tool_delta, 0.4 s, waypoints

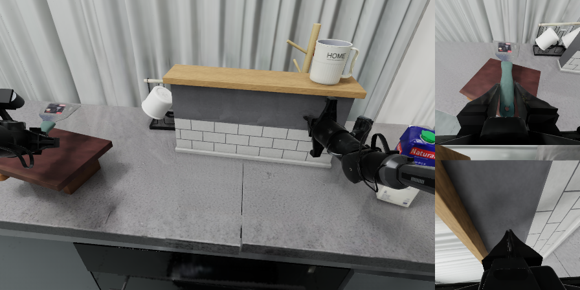R 260 318 586, -17 6 98, 0 100 -6, 0. L -399 308 449, -15 52 84, 99 9 12, 27. Camera 503, 1 58 82, 100 -2 0

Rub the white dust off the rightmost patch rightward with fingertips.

R487489470503501500500 L485492517492490482489
